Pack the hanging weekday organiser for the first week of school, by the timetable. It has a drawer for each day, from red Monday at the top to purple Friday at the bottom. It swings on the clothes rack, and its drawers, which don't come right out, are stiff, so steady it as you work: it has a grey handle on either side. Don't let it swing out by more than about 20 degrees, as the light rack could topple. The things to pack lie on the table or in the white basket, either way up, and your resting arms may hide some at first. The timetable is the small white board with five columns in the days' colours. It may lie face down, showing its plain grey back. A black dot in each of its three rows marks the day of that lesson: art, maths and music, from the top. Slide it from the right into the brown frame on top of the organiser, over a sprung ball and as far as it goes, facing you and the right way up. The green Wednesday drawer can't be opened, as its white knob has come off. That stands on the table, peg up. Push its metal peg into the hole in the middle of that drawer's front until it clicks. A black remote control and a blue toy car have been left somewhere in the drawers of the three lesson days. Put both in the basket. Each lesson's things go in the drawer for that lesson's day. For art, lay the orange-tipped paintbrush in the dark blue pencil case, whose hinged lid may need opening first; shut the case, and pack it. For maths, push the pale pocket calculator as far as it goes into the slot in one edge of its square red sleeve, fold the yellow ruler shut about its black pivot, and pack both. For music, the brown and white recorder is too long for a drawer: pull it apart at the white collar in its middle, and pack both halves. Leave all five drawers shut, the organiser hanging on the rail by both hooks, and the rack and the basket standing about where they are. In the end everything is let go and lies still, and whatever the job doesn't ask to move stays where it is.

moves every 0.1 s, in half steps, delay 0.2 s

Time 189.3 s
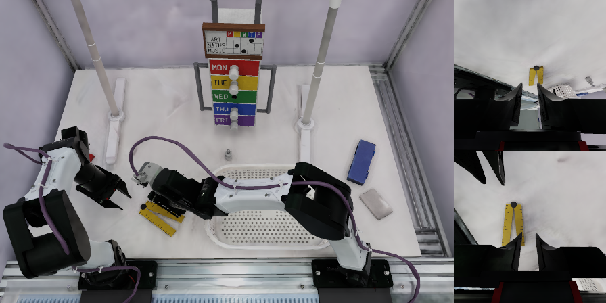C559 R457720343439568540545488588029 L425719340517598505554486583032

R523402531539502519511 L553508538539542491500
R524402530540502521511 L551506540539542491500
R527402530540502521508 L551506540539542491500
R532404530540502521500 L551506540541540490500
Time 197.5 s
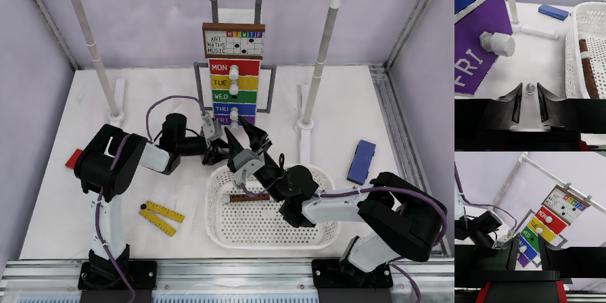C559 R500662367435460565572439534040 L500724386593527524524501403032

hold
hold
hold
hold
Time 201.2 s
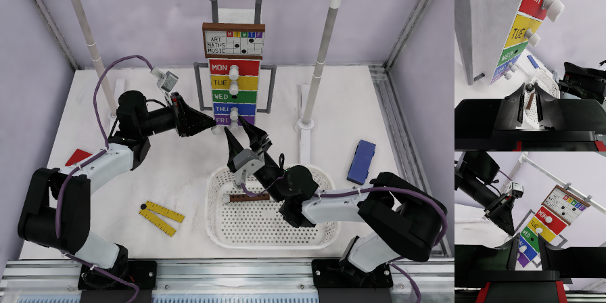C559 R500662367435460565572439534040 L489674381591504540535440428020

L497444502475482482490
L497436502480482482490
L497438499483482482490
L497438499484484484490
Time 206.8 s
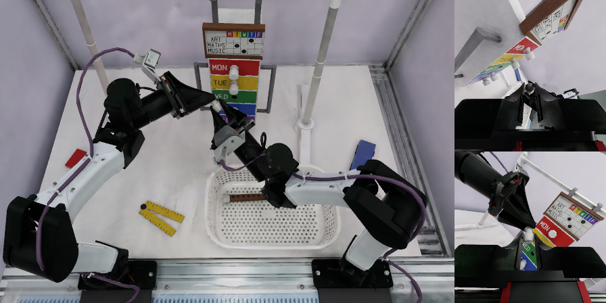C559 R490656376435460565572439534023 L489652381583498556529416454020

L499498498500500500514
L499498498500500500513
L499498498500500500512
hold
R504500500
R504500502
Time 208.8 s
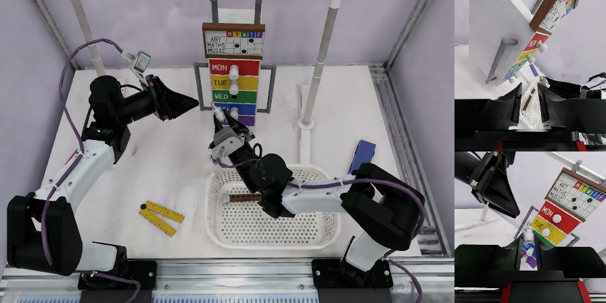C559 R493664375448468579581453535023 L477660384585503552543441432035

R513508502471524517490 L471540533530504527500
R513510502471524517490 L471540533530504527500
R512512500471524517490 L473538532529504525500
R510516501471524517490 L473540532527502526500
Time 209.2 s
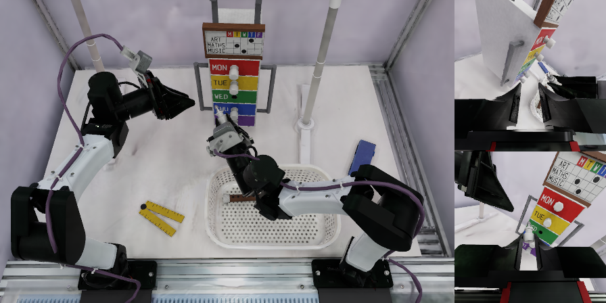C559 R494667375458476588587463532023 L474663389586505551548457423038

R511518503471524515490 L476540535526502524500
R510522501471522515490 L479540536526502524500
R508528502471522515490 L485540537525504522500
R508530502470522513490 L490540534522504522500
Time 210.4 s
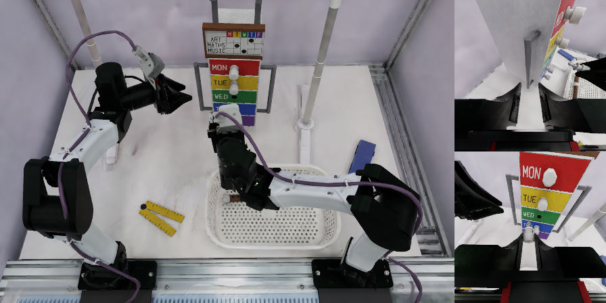C559 R496672378487501599599493513023 L471672401586510549550497413038

R520522514483520498490 L508522518
R522520513483518498490 L506520515500496504500
R522518513483518498490 L503520512
R524520514485518497490 L503518512
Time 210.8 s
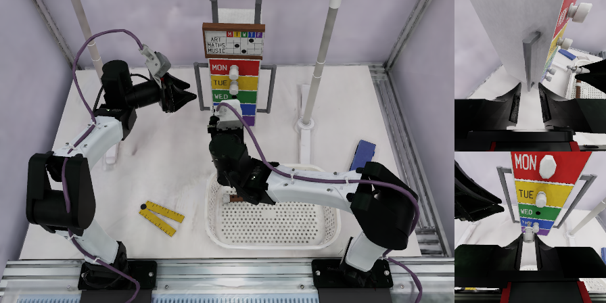C559 R497675380493508599600498507023 L474673403587511548549499413038

R522518517486518496490 L500518512
R521518520488516495490 L499518510
R520514518490514494490 L501516509
R519512517492510495490 L500516507
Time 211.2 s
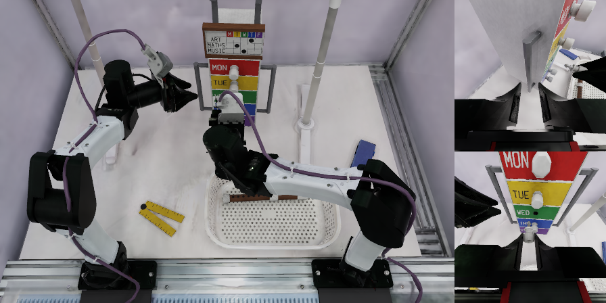C559 R498675382498514599600501502023 L475673404587511549549500413038

R516508516494508494490 L500516507
R514506515494508494490 L499514505
R510504517495506496490 L499510505
R507504512495504496490 L499504503
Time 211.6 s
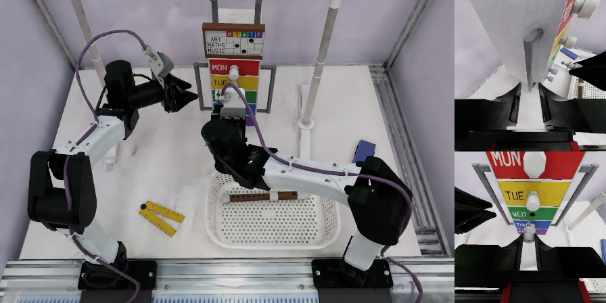C559 R500676385502517599600501498023 L475674404586512549550500413038

R506506506497504495490
R504506502496502493490
R501506502497500495490
R502504499497500495490
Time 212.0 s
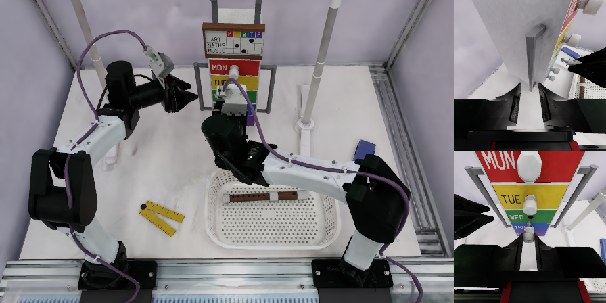C559 R501676387504517598600501496023 L475675405586513550550500414038

R502504499497500495490
hold
hold
hold
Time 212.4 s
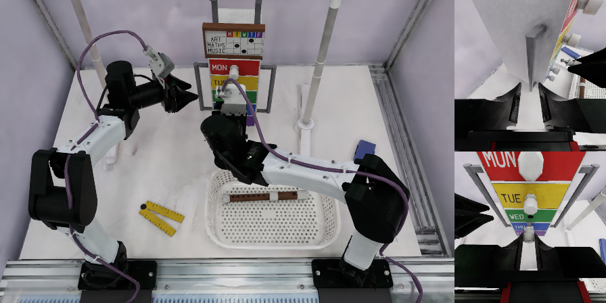C559 R501677387504518598600500496023 L475675405586513550550500414038

hold
hold
hold
hold
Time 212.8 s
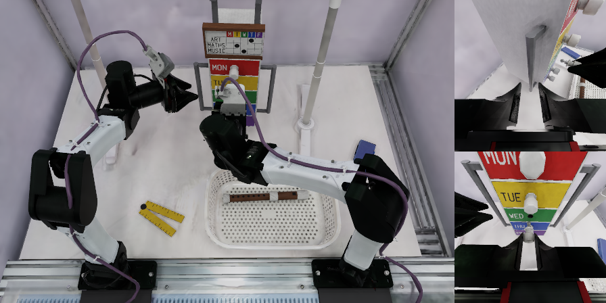C559 R501677387504519598600499496023 L475675405586513550550500414038

hold
R504498507 L512502505
R505498513 L522504510
R507496517 L529504513497500499500
R505496516 L526500517
R501496509 L512494516
R496494505 L508490514
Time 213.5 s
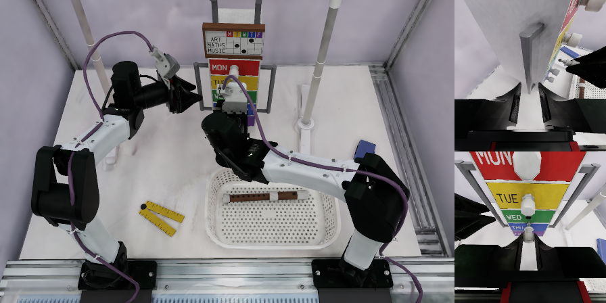C559 R502677389505519598600499495023 L478677406587513548549499413038

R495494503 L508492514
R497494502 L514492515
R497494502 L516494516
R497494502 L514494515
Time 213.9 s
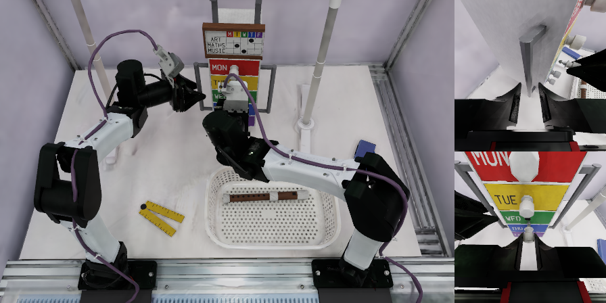C559 R502678390505519598600499495023 L480677407586513549549500413038

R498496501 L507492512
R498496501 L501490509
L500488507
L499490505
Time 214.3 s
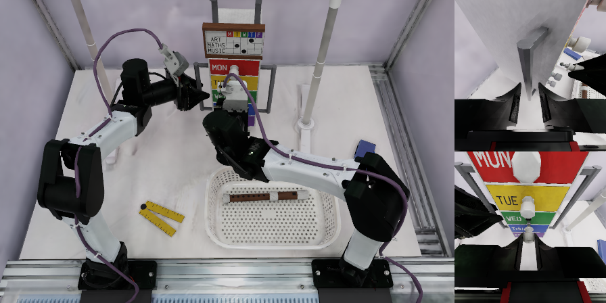C559 R502677390504519598600499496023 L483678408586514548549500413038

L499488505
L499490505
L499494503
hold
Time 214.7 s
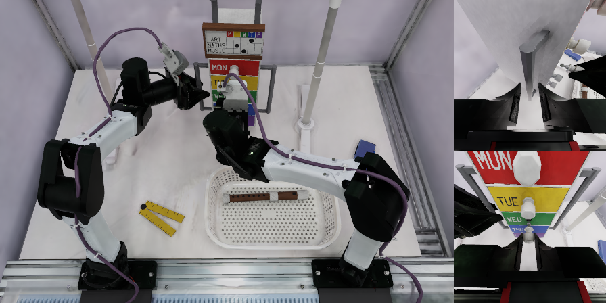C559 R502677390504518598600499496023 L483677409586513549550500413038

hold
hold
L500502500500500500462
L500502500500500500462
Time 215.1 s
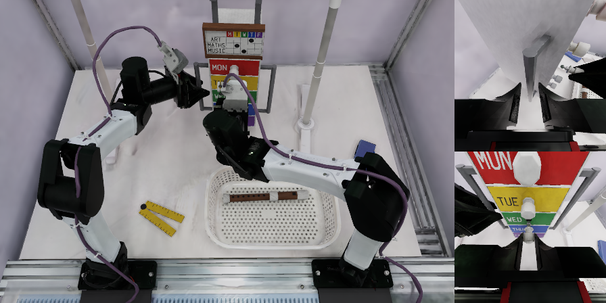C559 R502677390504518598600499496023 L483676409586513550550499413038

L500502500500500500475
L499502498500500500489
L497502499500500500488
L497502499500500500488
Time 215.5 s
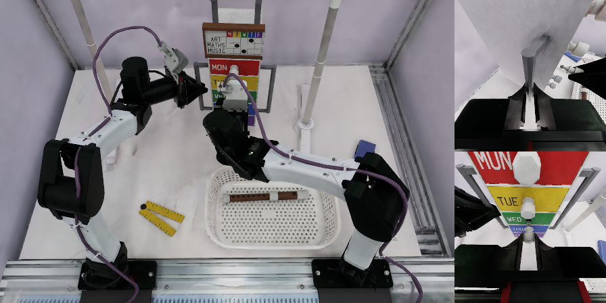C559 R502677390504518598600499496023 L483676409586513549550499413012

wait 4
R501500506
R500500512
R499500514
R500498519502500499490
R500496519
R498494517
R498492513
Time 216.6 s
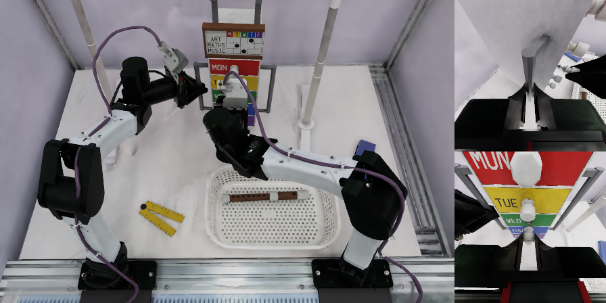C559 R502677392505519598600499495023 L483676409586513549550499413012

R500494507
R500496504
R499496503
R499498503
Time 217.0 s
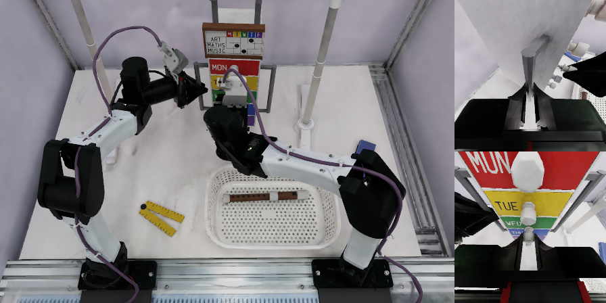C559 R502677393505518598600499495023 L483676409586513549550499413012

hold
hold
hold
hold
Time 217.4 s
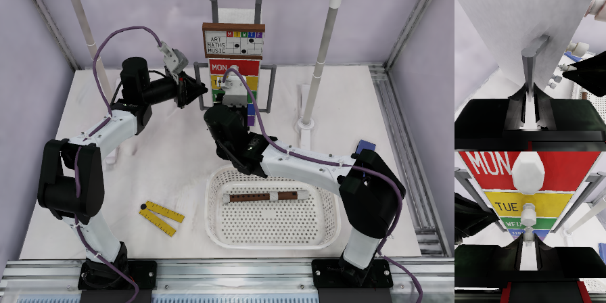C559 R502677393505518598600499496023 L483676409586512549550499413012

R501498509
R502498515
R501498521
R501498521
R502496522
R503496524 L502502496
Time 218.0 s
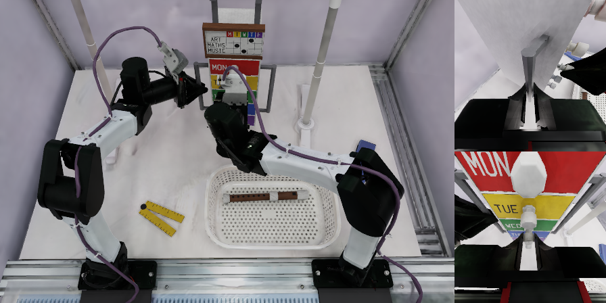C559 R502677395505518598600498496023 L483676409586512550550500413012

R503496524 L504502495
R501496518 L504502495
R503496512 L501502495
R502494511 L501502495
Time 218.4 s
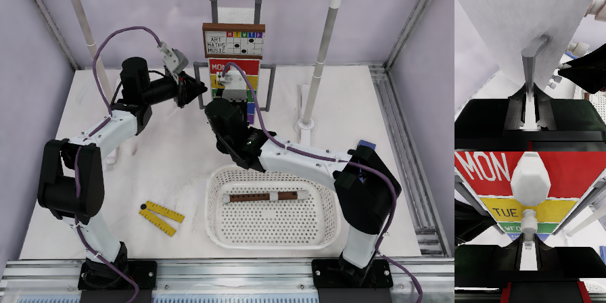C559 R502677397504518598600498496023 L482676410585512551551501414012

R502496511 L503504494
R502496511 L503502494
R502496511 L503502494
R503496510 L501502495
R503494510 L503502494
R504494507 L503502494495504499490
R504494507 L503502494495504499490
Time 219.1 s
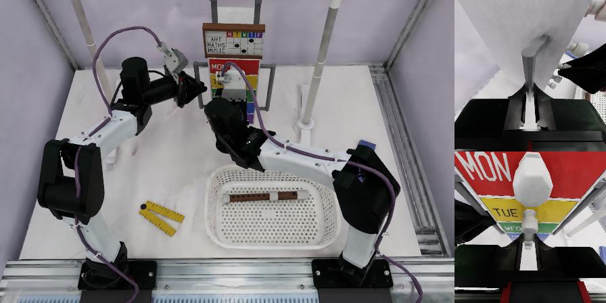C559 R502677398504518598600497496023 L482676410585512551551502414012

R504494507 L503502494495504499490
R505494509 L505502492495504499490
R505494509 L505502492495504499490
R503496477 L498502501497500499490
R503498447 L492502510500496500490
R503498438502502503490 L488502512
R504502412 L491500512
R504504396503500505490 L489500520506492503490
R502508401 L484500528509488504490
R498512387 L481502539513482506490
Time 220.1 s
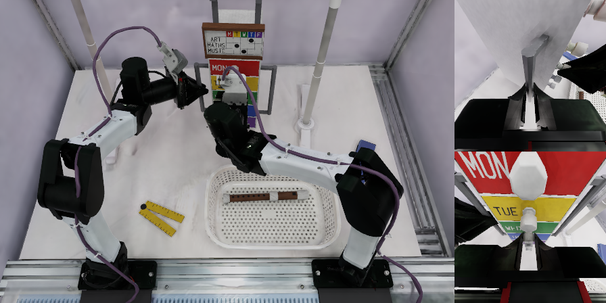C559 R502676394506517598600498494023 L483676407588512546547496412012

R497516381 L479502543514480508490
R498516394 L480502544514480508490
R496520384 L479502547516478507490
R494524380496496498490 L479502547516478507490
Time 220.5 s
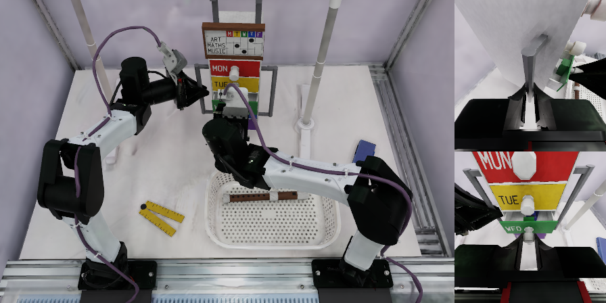C559 R502676384507515599600501493023 L484676406589512543544495410012

R495526394496494498490 L480504549516478507490
R495530385497492495490 L478502550517478509490
R497532388497490495490 L479504552518478508490
R496534395496490493490 L479504552518478508490
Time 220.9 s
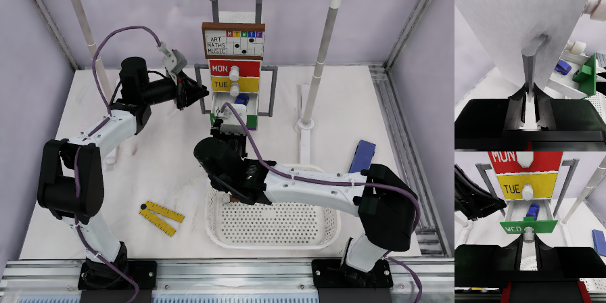C559 R501675374509514599600502491023 L484676406589512543544495410012

R497538400495488491490 L479504552518478508490
R500540409494488490490 L481504551518478508490
R502540425493490488490 L481504551516478507490
R502538429492490486490 L482504548516478507490
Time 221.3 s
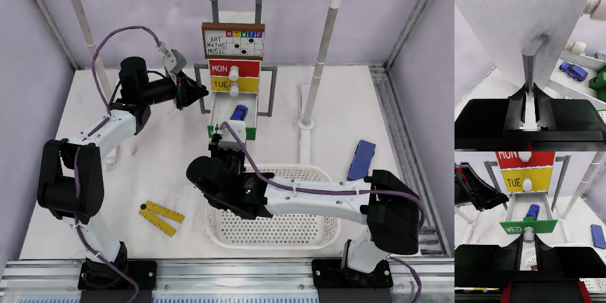C559 R500675364509512599599504491023 L483676406589511543544495410012

R504536432493488483490 L483502542513480506490
R504534435493488483490 L483502538511480507490
R503534438494490482490 L484500535510480506490
R503530447495490484490 L483500531508480505490
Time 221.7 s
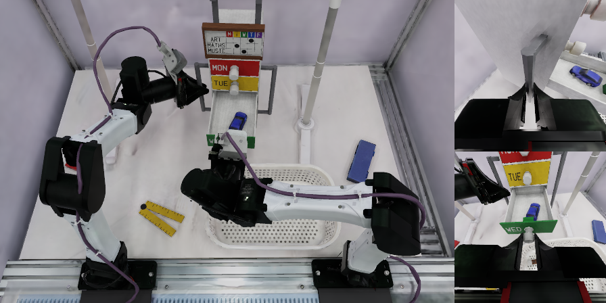C559 R500676359508513599599506492023 L484676408589510544544498410012

R504528456497492483490 L483500526508482505490
R506524464498492485490 L488500519505486504490
R511522471500494484490 L493500511504490502490
R511518475500494484490 L498500504501496502490
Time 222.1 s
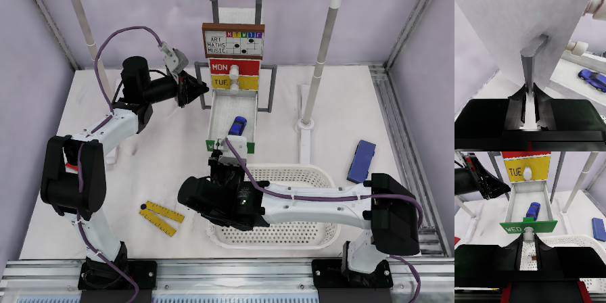C559 R500677356507515599600506492023 L484676410588510546546500411012

R512516477500496484490 L500500500
R512516477500496484490
R512516477500494484490
R511516475500494484490
R511514475500494484490
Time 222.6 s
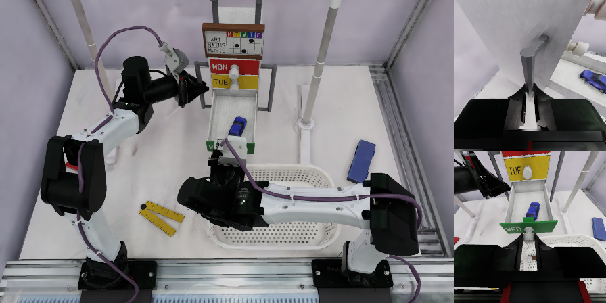C559 R500678356507515599600506492023 L483676410587511548548501412012

R513514474501496486490
R513514474501496486490
R513514474501496486490
R513514478501496486490
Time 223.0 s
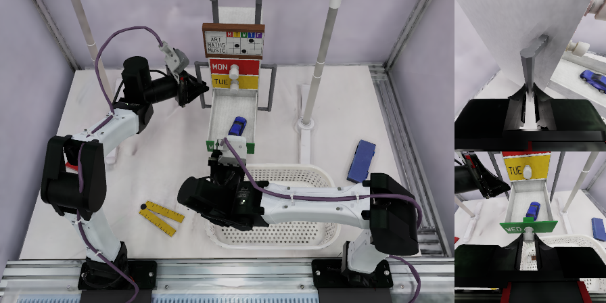C559 R500678356507515599600505492023 L483676411587511548548502413012

R512512486501498490490 L500500496
R510508494499498494490 L499500494
R510508494499498494490 L499500494
R510508494499498494490 L499500494
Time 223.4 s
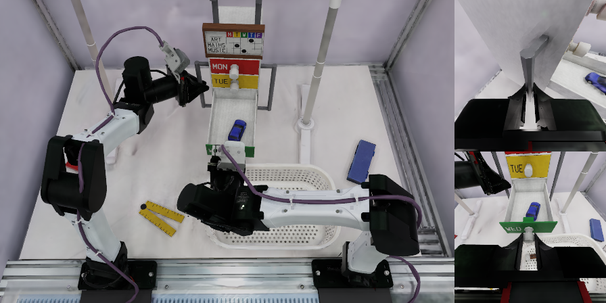C559 R500679354506514599600503493023 L483677411586511550550502413012

R510508494498498492490 L500500493
R510508494498498492490 L500500493
R510506494498498492490 L501500495
R510508494498498492490 L501500495
